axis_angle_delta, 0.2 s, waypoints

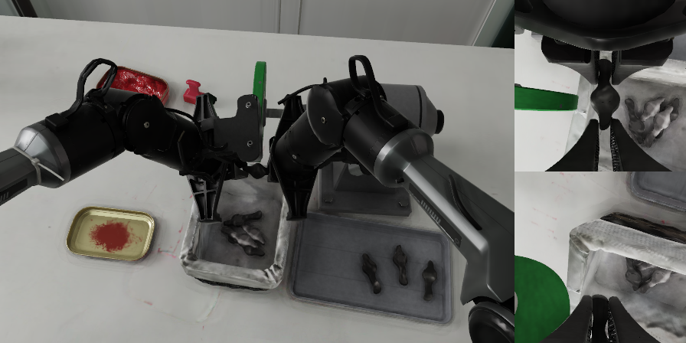R 364 -28 142, 21 30 -93, -96 -11 -25, 11. L 351 26 161, 32 -44 -84, -95 -16 -28, 8. Camera 1 -38 724, 53 6 -85, 10 -99 0

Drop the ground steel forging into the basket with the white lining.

right position: 0.2 0.2 0.2; rotation: 0.81 0.59 -0.05 0.6; gripper: 0.0
left position: 0.3 0.1 -0.1; rotation: 0.97 0.19 -0.15 0.6; gripper: 0.0
